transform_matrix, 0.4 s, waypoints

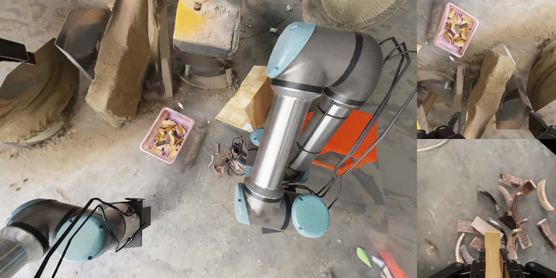R 255 -225 -369, -2 5 -100, 65 76 2, 21. L 375 366 239, 50 -2 -87, 0 100 -2, 88. Camera 80 -1 566, 29 -7 -96, -9 -100 4
right matrix: -0.761 0.648 -0.020 0.255 0.647 0.761 0.045 -0.225 0.044 0.022 -0.999 -0.369; gripper: 0.021
left matrix: -0.868 0.005 0.497 0.375 -0.004 1.000 -0.015 0.366 -0.497 -0.015 -0.868 0.239; gripper: 0.088

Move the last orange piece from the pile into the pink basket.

right matrix: -0.761 0.648 -0.005 0.252 0.648 0.761 0.009 -0.221 0.010 0.003 -1.000 -0.364; gripper: 0.000
